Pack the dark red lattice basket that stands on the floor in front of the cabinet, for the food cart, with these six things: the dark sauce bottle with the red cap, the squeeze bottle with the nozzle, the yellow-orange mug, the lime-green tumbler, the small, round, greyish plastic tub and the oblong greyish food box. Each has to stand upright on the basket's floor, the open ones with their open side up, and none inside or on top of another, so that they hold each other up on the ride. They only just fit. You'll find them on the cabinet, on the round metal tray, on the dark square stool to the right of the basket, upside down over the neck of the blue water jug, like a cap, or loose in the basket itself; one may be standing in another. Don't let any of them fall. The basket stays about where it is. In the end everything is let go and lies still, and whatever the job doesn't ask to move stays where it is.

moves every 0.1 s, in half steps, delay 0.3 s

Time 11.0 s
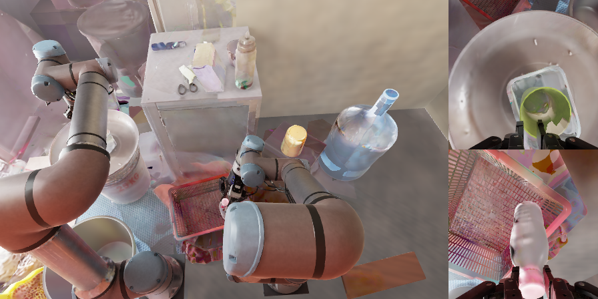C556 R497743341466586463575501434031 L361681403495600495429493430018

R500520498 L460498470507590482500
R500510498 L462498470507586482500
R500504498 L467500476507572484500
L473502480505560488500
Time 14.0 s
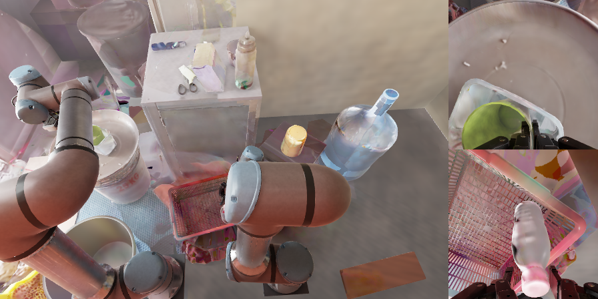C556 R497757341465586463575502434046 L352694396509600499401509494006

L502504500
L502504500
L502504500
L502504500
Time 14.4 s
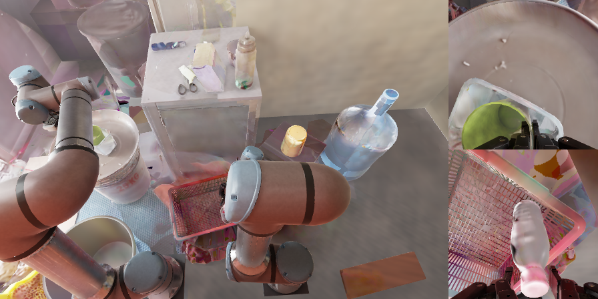C556 R497757341465586463575502434046 L352694396509600499401509494006

L502504500
L502504500
L502504500
L502504500
L502504500
L502504500
L502504500
R504484502 L502490500
R508468506 L502476500
R517434515 L502444500
R524404528 L502414500
R530384534498508500500 L502378500
R534374536496514498500 L502350500
R543358545492528498500 L506350498502504498495
R551346553488540495500 L512358495
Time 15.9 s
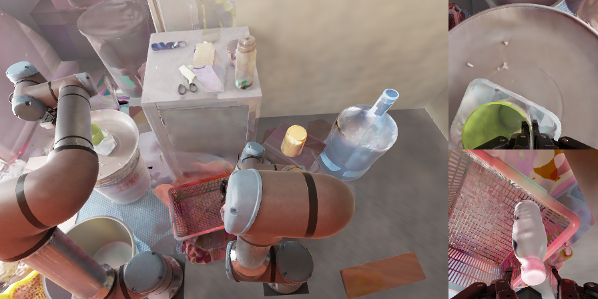C556 R499749343465586463575502434046 L352688396510600498401509494006

R560330564486552495494 L535388480500512494495
R568316572484560495494 L558416467500516492495
R575308577484564493494 L597452448499522490495
R579302581482564493490 L631478430497528486495
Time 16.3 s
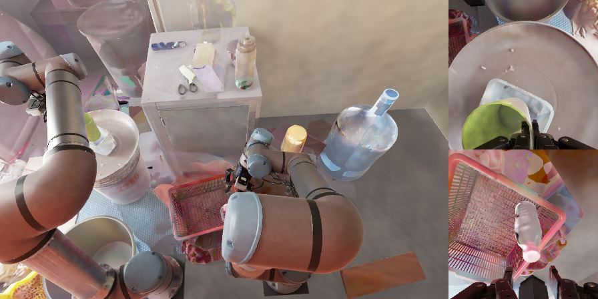C556 R505729350461585465564497423046 L353670395511599498401511496006

R581300581484564493500 L658510413495530486495
R583298581484566493500 L676534405493532484495
R583298581486566493500 L684556399493532484495
R583298581488568493500 L687572397493532486495
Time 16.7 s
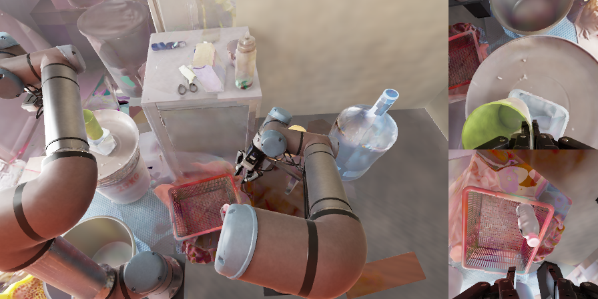C556 R514706360455584470541490409038 L367666388516599496401516507006

R583298583490570493500 L682590399493532486495
R583298585493572492500 L678604401493532488495
R580304595493574490500 L670620406493530490495
R578308605491576489500 L664634412493530492495
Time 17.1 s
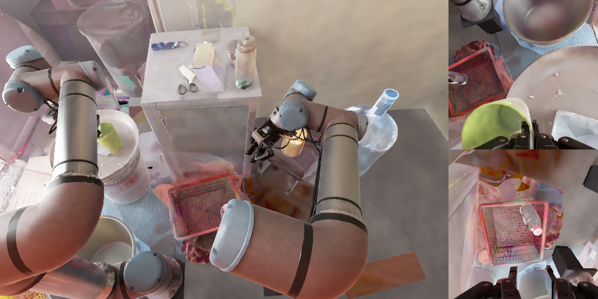C556 R524682370450584480514485402036 L389674376521597490404523519006

R571320625489578489500 L657644417492530494495
R564330640487578487500 L653652423492532496495
R550342659487578487500 L652656431492532498495
R538354673485580487500 L652658437494532498495
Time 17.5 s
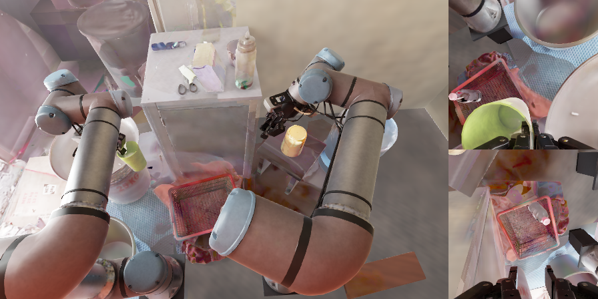C556 R533659383450586492483481403036 L409689366523596484409527530006

R515368683485578487500 L658656445498534502495
R498380692485578485500 L663652450502534504495
R478394697487578485500 L669644452508534506495
R464402698487578483500 L675638451513534509495
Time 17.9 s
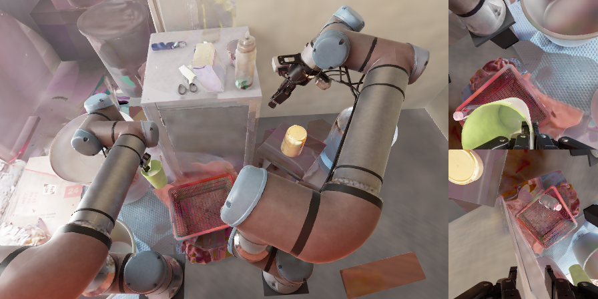C556 R538642400454589502455478413036 L426706359522595479413529540006

R448414693489576481500 L678630447519534509495
R436422688491576481500 L678622443525534510495
R430436670495570482500 L666608444527532510495
R429448652497566484500 L651596447528530508495
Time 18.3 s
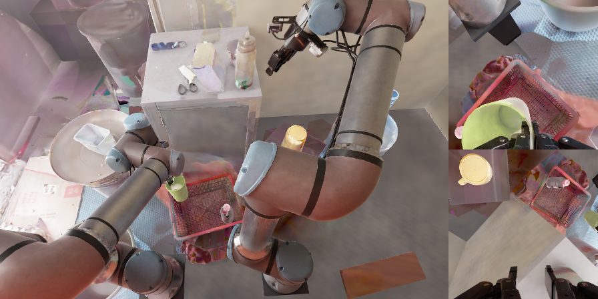C556 R536629423462592510428478434036 L446723354516596479419525553006

R439464620499554486500 L621574455524524505495
R448476593501542490500 L596558464520520503495
R464488560500528494500 L564538474512512503495
R478494537500518496500 L539524484508508502495
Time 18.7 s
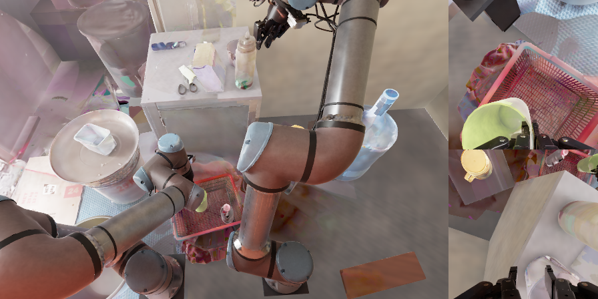C556 R528621443473595518411483458036 L466736348510599488426515565006

R489498519500510498500 L521512491
R495502510 L508506494
R498502506 L504504498
R500504504
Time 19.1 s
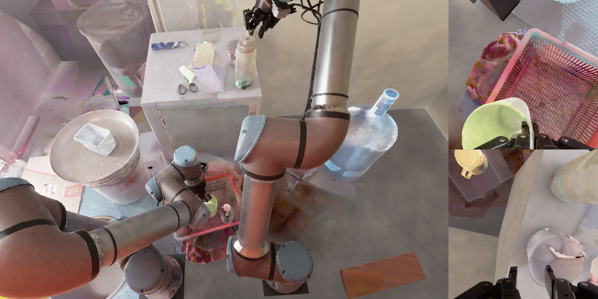C556 R524619450478595521406485468036 L473740345508599492429511570006

R500502504
hold
hold
hold
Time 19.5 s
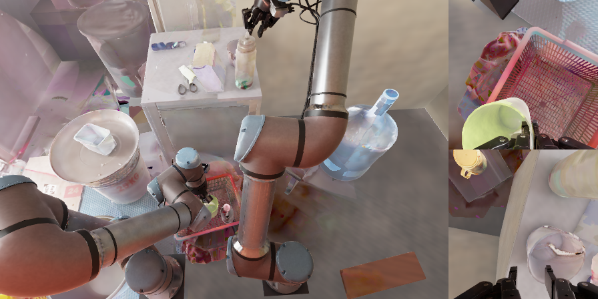C556 R524619451479595521406486469036 L474741344508599493430510570006

hold
hold
R500512500 L500516500
R498524504498498500500 L500532500498498500495
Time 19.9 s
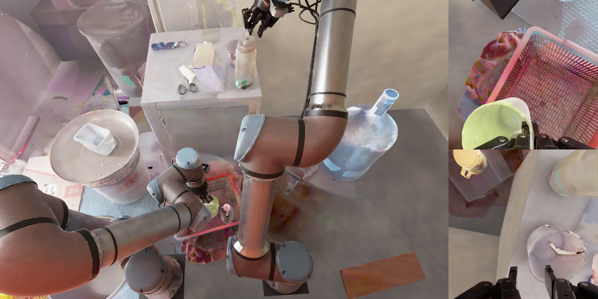C556 R524620451479595521406486469036 L474741344508599493430510570006

R496546504 L500570502496498502495
R492560502 L500604502
R490566499 L500638502
R490568497 L500662500
R490560495 L500656498
R492554496 L498642498
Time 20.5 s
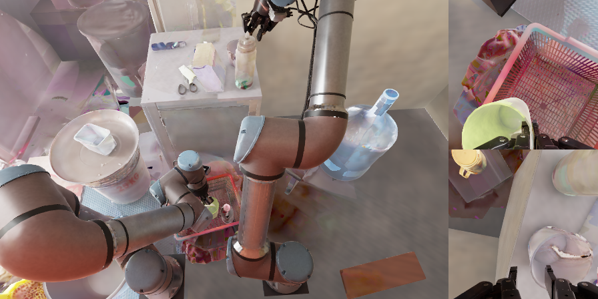C556 R523626452478596520406485469036 L474750345507599492429511570006

R494538496500500500464 L498612498
R496524496500500500464 L498588498
R498512498500500500464 L498568498
R498504498 L500558498
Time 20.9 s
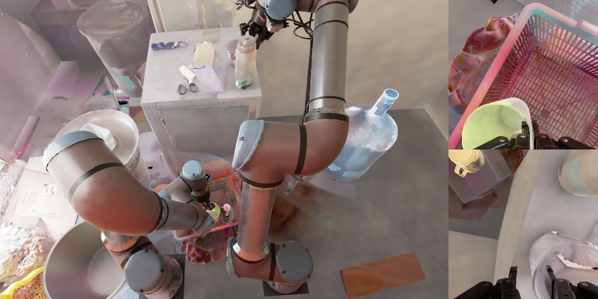C556 R522633452478596520406485469036 L474768345507599491429511569006

R498500498500500500479 L500540498
R500500498500500500495 L500526498
L500514500498500500514
L500508500498500500511
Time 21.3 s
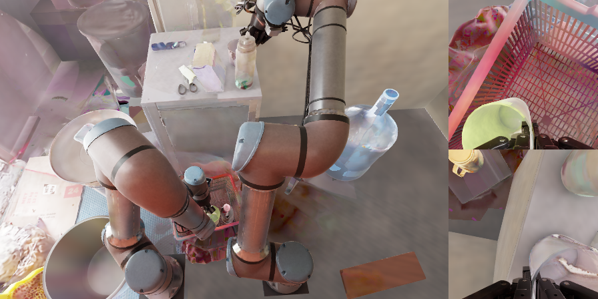C556 R522635451478596520406485469004 L474777345507599491429511569006

L500504500500500500511
L502502502500500500511
L502500500
hold
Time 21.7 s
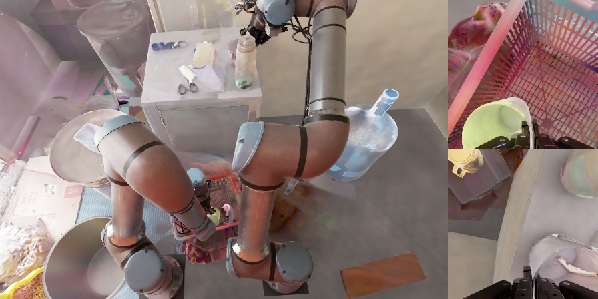C556 R522635451478596520406485469004 L474778345507599491429511569015

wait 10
R500484502 L498484500
R500468502 L500468500
R496434498502502502496 L498438504498502500500
R494404494506504506496 L498414506498506500500
R487366479509508513496 L483392517496516498500
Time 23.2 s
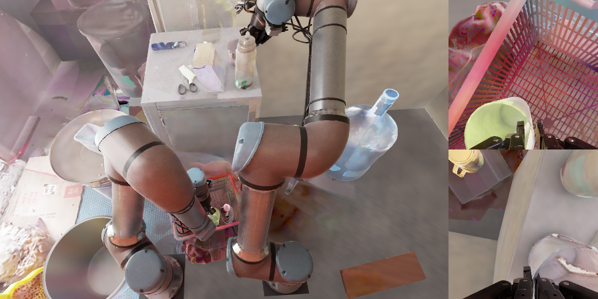C556 R522634451478596520406485469004 L474777345507599491429511569017

R480338467515510519496 L468376524494526496500
R463332448515510521496 L438360534496536492524
R448334431515510521496 L411348543497544490524
R427358409511508519496 L385342549499548488524
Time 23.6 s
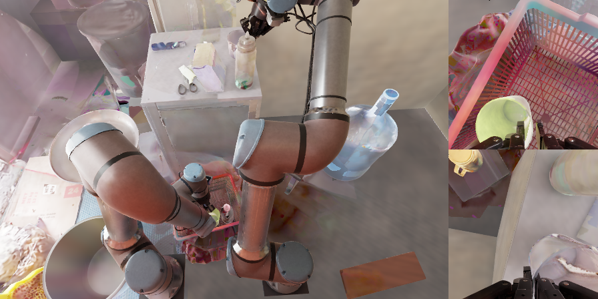C556 R521618450475594524406482470004 L472765346507599489433513573017

R408376390507506516496 L369340552501550488524
R390408363499502512496 L356342553501550488510
R379434344496498508496 L349342553503550488500
R374468328490494503496 L345344553503550488500
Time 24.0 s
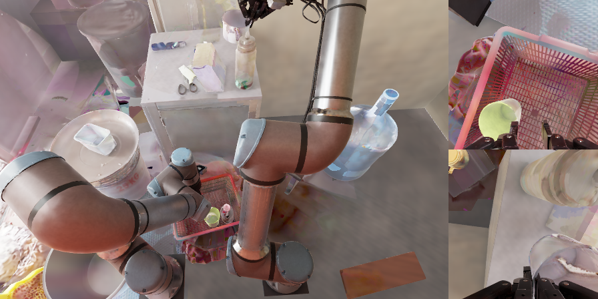C556 R515603442469591529407477473004 L462749351508599487447516583041

R373492318486492501496 L341346550505548488500
R375520312482490499496 L339346548505548488500
R377540312480490497496 L339348546507548490500
R383568319480490495497 L339346544511548491500
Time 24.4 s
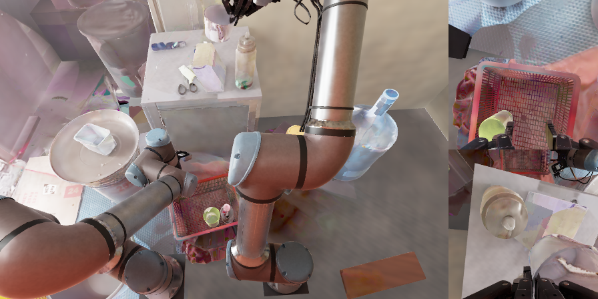C556 R500595424466590527408474472004 L444731358510598485466517592041

R388592327479488491496 L339344544515548491500
R396618339479488489496 L339346546518546495500
R403640350477488487496 L337350550524546497500
R410658364477488485497 L326366554526544502500
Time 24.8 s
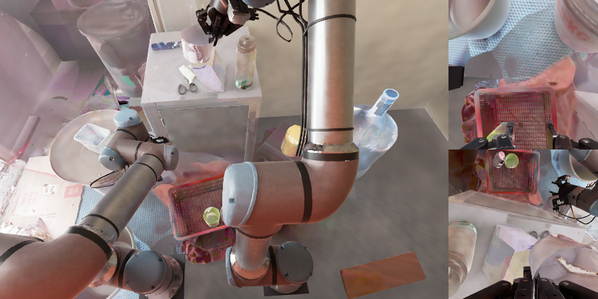C556 R486601402467593518408473471004 L425713364512598486486515598041

R416672373479490485497 L316384557530542504500
R421682383479490483497 L304406558530540506500
R424690391479490483497 L296424558528540508500
R428696399479490483497 L292438559528538508500
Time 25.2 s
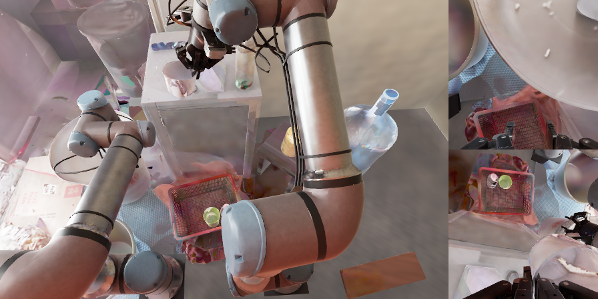C556 R474618385471595507408475469004 L406695370511599494505505600041

R432700406479490483496 L288450559527538510500
R437704414481492483497 L304460554523534509500
R441708422483492485497 L319468549522532507500
R450712439489496487497 L355478541518526507500
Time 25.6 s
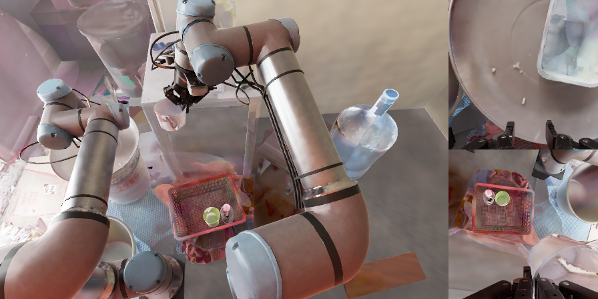C556 R465640373478598498408478467004 L382686377508600504521494598041

R459718453493498490497 L384484533514520505500
R470724468498500492497 L423490521510514503500
R479728477504502496497 L453494513506508502500
R489730485510504499497 L473498508
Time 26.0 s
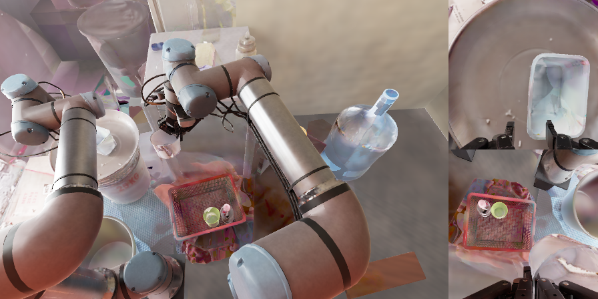C556 R458665365484598491408482466004 L361683382506599512533487593041

R497730490516506503497 L488500505
R502730494518508503497 L494500504
R506730498522508505497 L496500504
R508730500522508505497
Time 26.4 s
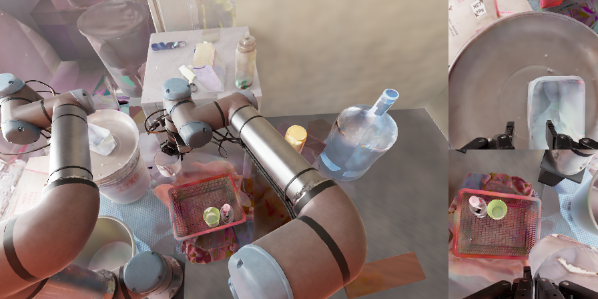C556 R455696364485599495407484466004 L356682384506599514537485592041

R510728501522510505497
R512726501522510505497
R514722501522510503497
R514706501522510503497
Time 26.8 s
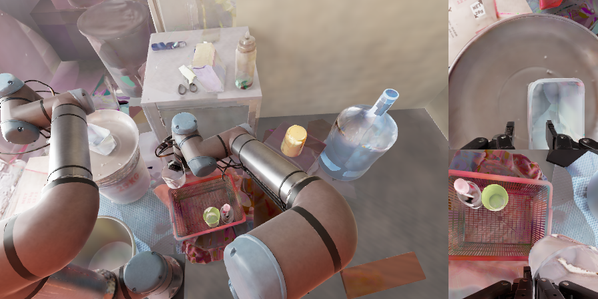C556 R455720364483598504406485468004 L355682384506599514537485592041

R514690501520508503497
R512652499516508503497
R510622497512506503497
R508580494508504502497
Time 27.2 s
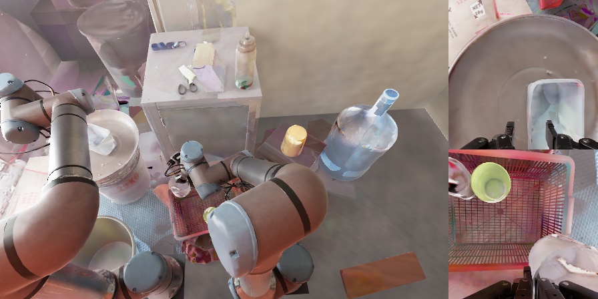C556 R457746365482597513405486471004 L355682384506599514537485592041

R504550494
R502526494
R502514496
R502508496
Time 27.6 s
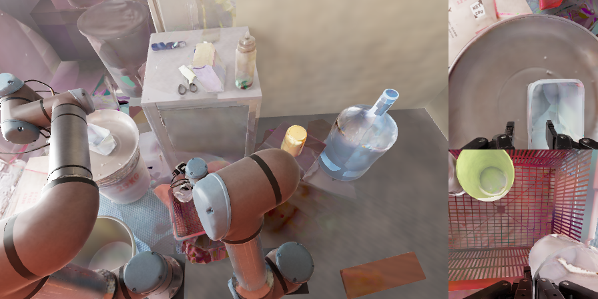C556 R458760366481596519405486472004 L355682384506599514537485592041

R502504496
R500502496
hold
hold
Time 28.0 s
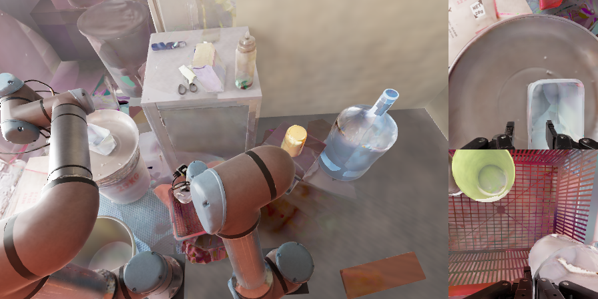C556 R458761365481596519405486472004 L355682384506599514537485592041

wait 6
R500516502 L500510504
R500532502 L502520506500496500500
R500572502 L503542512
R500608500 L503560514
R502622498 L503568514
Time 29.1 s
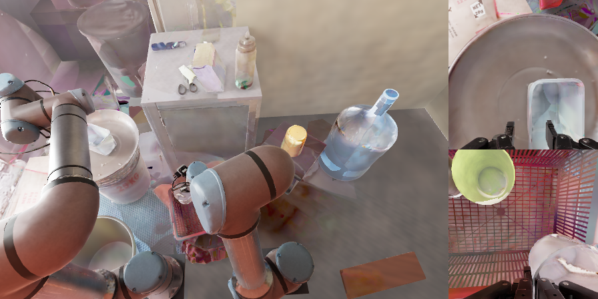C556 R458762365481596519405486472004 L356683384506599514537485592041

R502626498 L503570514
R502608498 L503564512
R502588500 L503558510
R502572500 L502542506500498498460
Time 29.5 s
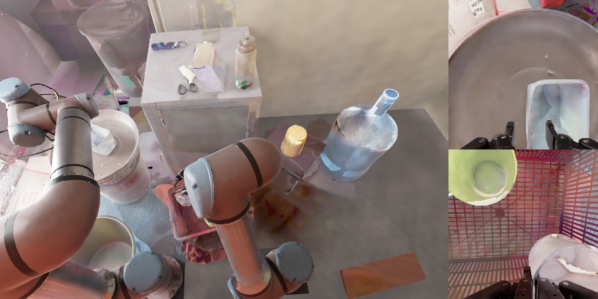C556 R458775365481596519405486472004 L356690386505599515535484592041

R502562500 L500530504500498498460
R502544500 L500518502500498498460
R500530500 L500510502
R500518500498500498514 L498506500500500500475
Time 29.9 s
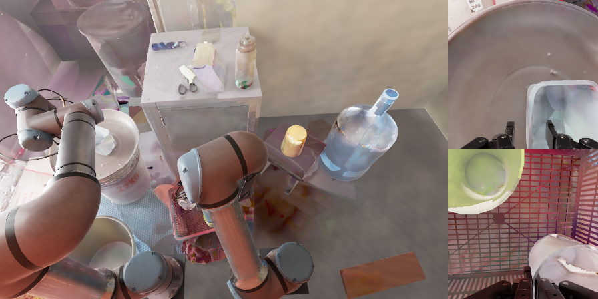C556 R458784365481596519405486472004 L356695387506599515535484592041

R500510500498500498511 L498504500500500500490
R500506500498500498511 L498504500500500500495
R500504498498500500511 L498504500500500500495
L500504500500500500495
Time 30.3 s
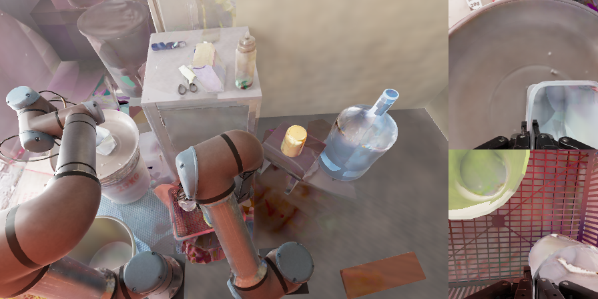C556 R458787365481596519405487472004 L356696387506599515535484592006

hold
hold
hold
hold
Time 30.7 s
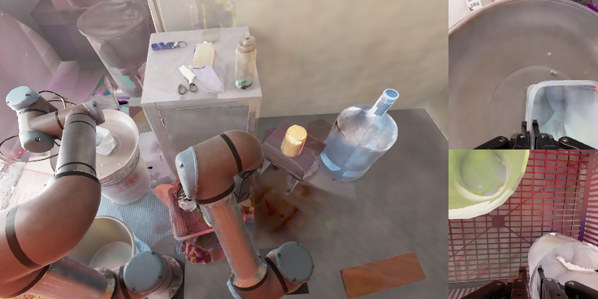C556 R458788365481596518405487472015 L356696387506599515535484592006

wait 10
R500484500 L500488498
R500468500 L500472498
R500432500 L500440500
R500400500 L500408502
R504380500500502500500 L514394495498508496495
R508368498498504502500 L529392490496514492495
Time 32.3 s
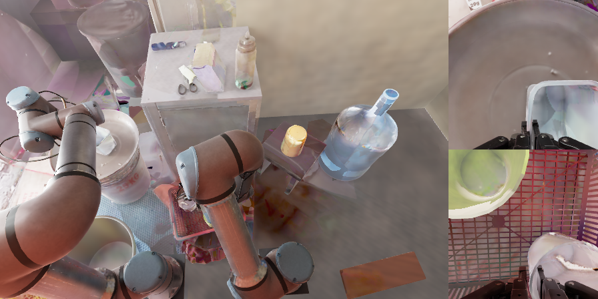C556 R458785365481596518405486472015 L356695387506599515535484592006

R534370500492506504500 L568400472493526486495
R558376500488510505500 L603406458491532479495
R600382500482514507535 L642420442489540475495
R634386500479516509535 L671430428488542473495
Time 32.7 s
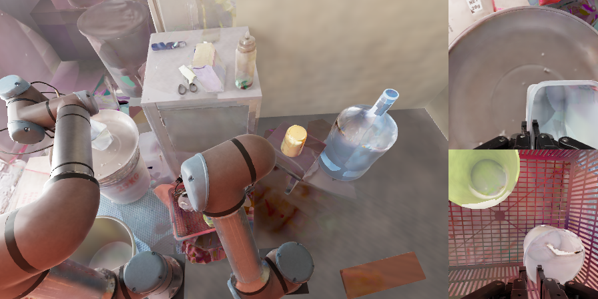C556 R459769365481597518405486474015 L360682386510599513539485591006

R662392500477518509535 L689446419484544471495
R680398501477520511535 L700460412482544469495
R692404500479520509520 L694486414480542471495
R698408500479520509505 L685508415480540473495
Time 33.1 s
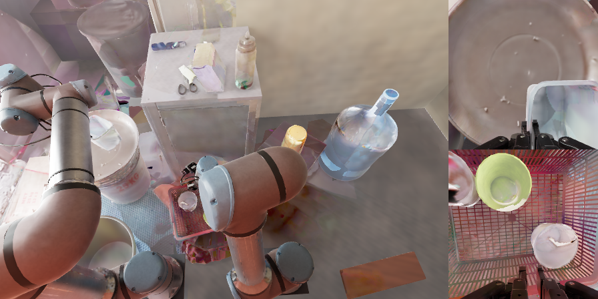C556 R474755366479597511404481481037 L379673378522597505552484584006

R700410502481520509500 L669546420479536477495
R702412504481520509500 L655578423479534481495
R702410506482520507500 L642614431483530485495
R700408510482520507500 L636640436487528487495
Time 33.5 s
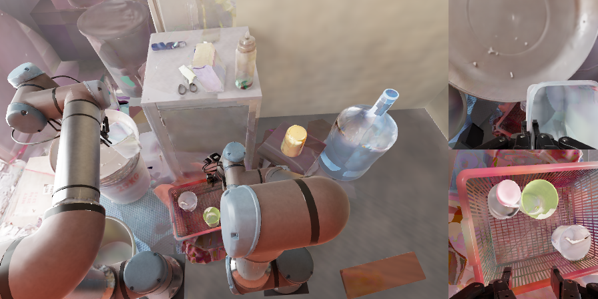C556 R497744366476597504403477491050 L401674368533594492563484576006

R697400524484520505500 L631660448494524492495
R692396532482518503500 L631672458500522492495
R681388553482516499500 L630676466506520496495
R672382571478514495500 L632678472510520499495
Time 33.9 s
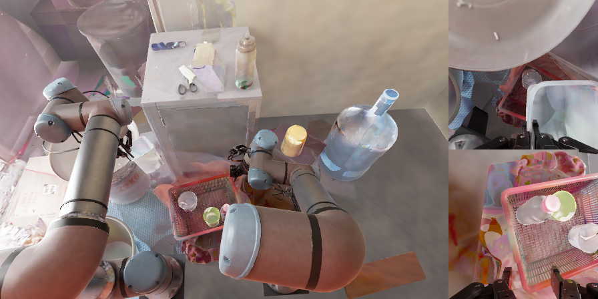C556 R522733368474596499404474501050 L418690361537591482571485569006

R654378596477510491500 L640674476516520503495
R641378615473508488500 L646668479522522505495
R626384636471506484500 L659654488527526510495
R617392651469504482500 L668640498533532514495
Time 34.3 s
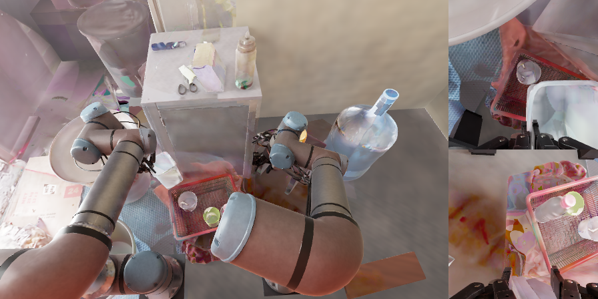C556 R540721374475596493403475508050 L432709358537591482576482563006

R610406665467502482500 L678624513535536518495
R606420675467500482500 L685612525537538522495
R601446678465498482500 L674594531535536520495
R599468678465498482500 L660578534533534520495
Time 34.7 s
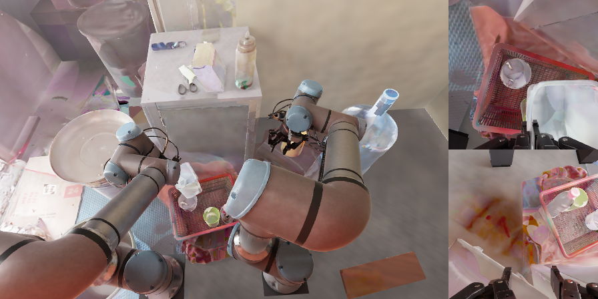C556 R557706393481596480402484513050 L453729358529595490584479549006

R592506664465498484500 L631560528527526516495
R587536650467500486500 L603546522521520511495
R579566625469500490500 L569530516514514507495
R570588606470502492500 L541518511508508504495
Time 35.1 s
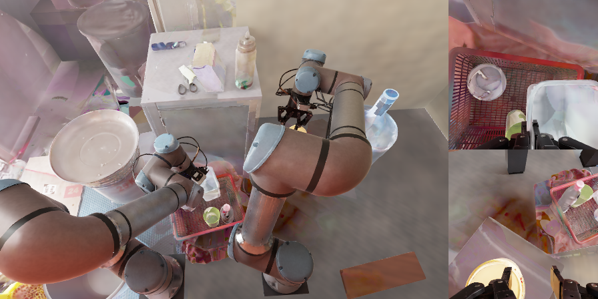C556 R568701412488594468401492514050 L471739361521598498591481536006

R555588580474502494500 L524508505504504502495
R543580559480502497500 L512504503
R528558536486500497500 L506500502
R517538521492500500500 L504498502
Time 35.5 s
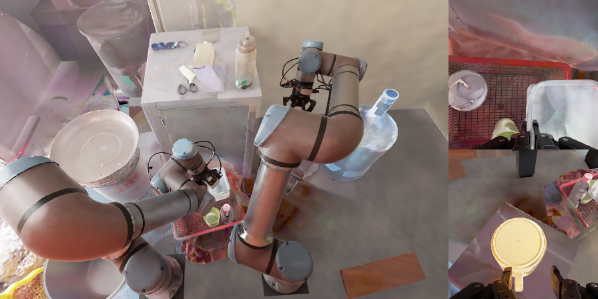C556 R578710428492589455401499515050 L479743363518598503594482530006

R509522511
R504512506
R502506504
R502504502
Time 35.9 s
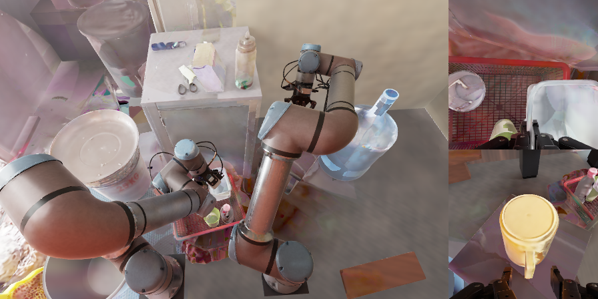C556 R580715431492587451401500516050 L479743363518598503594482529006

hold
hold
hold
hold
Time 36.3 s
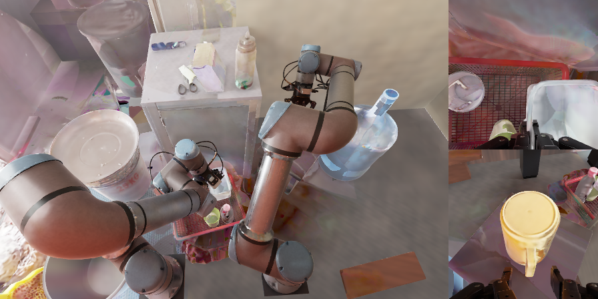C556 R580716431492587451401500516050 L479742363518598503594482529006

hold
R500510498 L498516502
R498522498498500500500 L498534502502498500495
R497542490 L496572504
R495560480 L494608504504496502495
R496566474 L494640504
R494564470 L494664502
R496556470 L496656498
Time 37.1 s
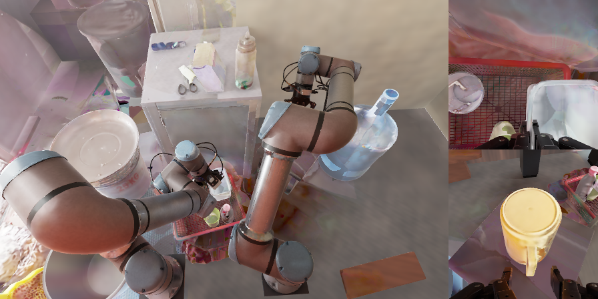C556 R580720430492587450401500516050 L479749364518598504594482530006

R496546472 L496640498
R497532480500498500460 L496612496
R497520486500498500460 L498588496
R498510492500498500460 L498570496
